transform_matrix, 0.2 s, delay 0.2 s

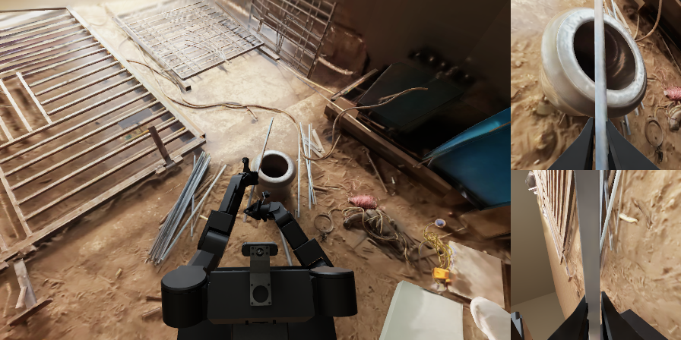R 441 32 262, 21 86 -47, -10 -46 -88, 11. L 637 -23 271, 57 -50 -65, -25 -86 44, 10. Camera -144 29 1457, 57 -3 -82, -4 -100 2
right matrix: 0.972 -0.105 0.211 0.441 -0.235 -0.460 0.856 0.032 0.008 -0.882 -0.472 0.262; gripper: 0.011
left matrix: 0.783 -0.245 0.571 0.637 0.093 -0.862 -0.498 -0.023 0.615 0.443 -0.653 0.271; gripper: 0.010

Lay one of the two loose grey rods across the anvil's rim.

right matrix: 0.952 -0.147 0.267 0.445 -0.305 -0.450 0.839 0.011 -0.003 -0.881 -0.473 0.246; gripper: 0.000
left matrix: 0.782 -0.334 0.526 0.652 0.024 -0.827 -0.561 -0.075 0.623 0.451 -0.639 0.273; gripper: 0.000
